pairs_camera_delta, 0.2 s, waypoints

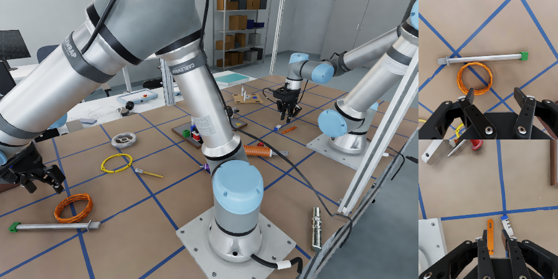R 403 -107 1084, 1 84 55, -56 -45 70, 32. L -508 162 644, 2 81 59, -100 -1 4, 84. Camera 579, -1 -84 -54

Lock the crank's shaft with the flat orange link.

R: position x=+4 y=+5 z=-4 rotation rx=-1.0 ry=+0.0 rz=-0.1 grip=-1 | L: position x=+0 y=+0 z=+0 grip=+1
